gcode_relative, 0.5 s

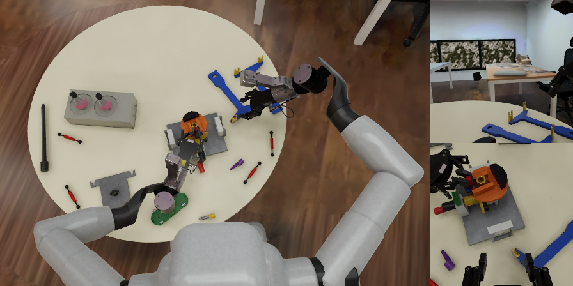R 520 -137 193, 10 66 -74, 99 -17 -1, 51. L 470 32 153, 89 -46 -1, -46 -89 0, 10. Camera 63 -4 1176, 33 -2 -94, -11 -99 -2

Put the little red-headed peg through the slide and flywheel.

T1 G91 G1 X0.0 Y0.0 Z0.0 A0.0 B0.0 C0.0 S51.1
T2 G91 G1 X-0.2 Y-0.3 Z-7.2 A0.0 B0.0 C0.0 S0.0
